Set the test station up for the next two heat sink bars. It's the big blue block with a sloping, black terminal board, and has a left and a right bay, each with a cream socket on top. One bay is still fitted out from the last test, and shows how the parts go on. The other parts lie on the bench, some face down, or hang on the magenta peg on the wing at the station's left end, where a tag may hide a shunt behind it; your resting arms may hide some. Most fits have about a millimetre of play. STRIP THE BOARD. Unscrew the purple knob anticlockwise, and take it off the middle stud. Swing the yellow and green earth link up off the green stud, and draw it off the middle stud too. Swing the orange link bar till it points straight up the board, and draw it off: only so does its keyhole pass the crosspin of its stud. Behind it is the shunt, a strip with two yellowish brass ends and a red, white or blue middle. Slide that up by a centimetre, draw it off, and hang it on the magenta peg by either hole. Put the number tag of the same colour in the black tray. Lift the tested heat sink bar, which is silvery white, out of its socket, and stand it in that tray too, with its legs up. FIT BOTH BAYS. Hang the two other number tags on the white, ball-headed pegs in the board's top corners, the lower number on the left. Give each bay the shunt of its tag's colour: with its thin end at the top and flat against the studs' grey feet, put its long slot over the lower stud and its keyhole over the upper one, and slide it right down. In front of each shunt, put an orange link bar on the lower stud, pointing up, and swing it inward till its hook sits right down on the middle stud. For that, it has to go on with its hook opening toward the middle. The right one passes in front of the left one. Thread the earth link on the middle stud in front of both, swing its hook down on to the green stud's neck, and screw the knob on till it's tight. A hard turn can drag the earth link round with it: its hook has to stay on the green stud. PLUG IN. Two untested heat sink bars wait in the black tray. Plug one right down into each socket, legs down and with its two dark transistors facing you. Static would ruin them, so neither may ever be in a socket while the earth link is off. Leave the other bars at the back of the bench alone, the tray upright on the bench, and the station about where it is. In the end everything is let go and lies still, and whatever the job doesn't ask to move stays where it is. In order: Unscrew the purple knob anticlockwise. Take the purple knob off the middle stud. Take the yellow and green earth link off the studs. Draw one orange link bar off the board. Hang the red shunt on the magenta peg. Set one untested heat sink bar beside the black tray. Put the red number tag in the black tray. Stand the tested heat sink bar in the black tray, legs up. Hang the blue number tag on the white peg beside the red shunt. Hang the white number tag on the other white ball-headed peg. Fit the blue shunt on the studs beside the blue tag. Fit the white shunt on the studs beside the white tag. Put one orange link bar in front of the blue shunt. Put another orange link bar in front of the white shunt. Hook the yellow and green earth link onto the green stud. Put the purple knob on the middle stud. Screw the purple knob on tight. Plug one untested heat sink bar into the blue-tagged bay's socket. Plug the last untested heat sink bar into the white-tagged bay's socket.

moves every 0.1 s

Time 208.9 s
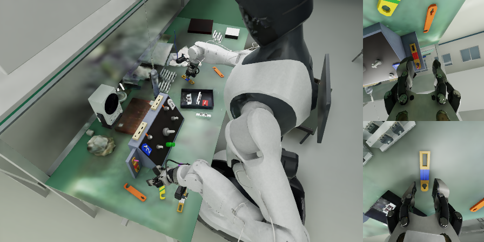C552 R512745540482597516570501572042e592677494 L464716338423560520459476412045e564653269

R500508499e500495505
R501507502
R501506501
R500505499
